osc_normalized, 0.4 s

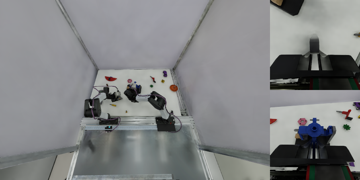R 361 27 88, 94 -16 -29, -16 -99 0, 16. L 253 230 29, 20 -67 -72, -95 -32 2, 15. Camera -146 2 970, 49 1 -87, -1 -100 -2

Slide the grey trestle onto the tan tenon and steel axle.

[0.000, 0.000, 0.000, 0.000, 0.000, 0.000, 1.00, 0.184, 0.085, 0.119, 0.141, 0.091, 0.358, 1.00]
